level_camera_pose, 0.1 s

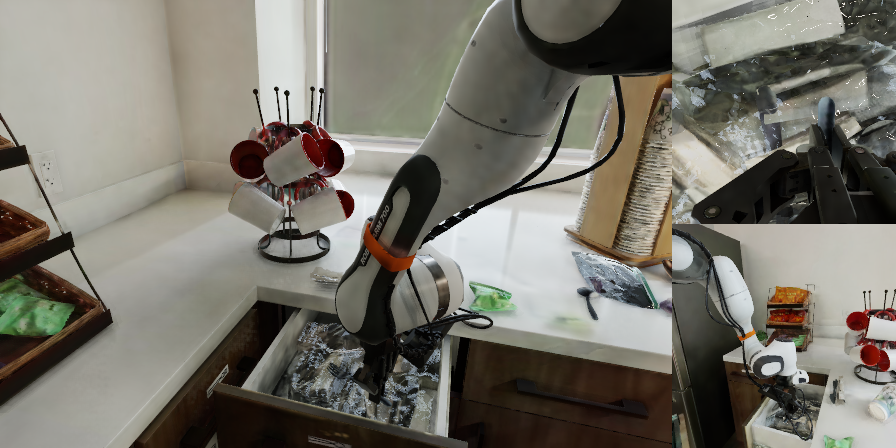R 81 561 585, 0 100 1, -57 0 -82, 11. Camera 467, 0 37 93, 100 -1 0
R520640396500600501443500418011

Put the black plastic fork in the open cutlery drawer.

R520641396500600500442500418000
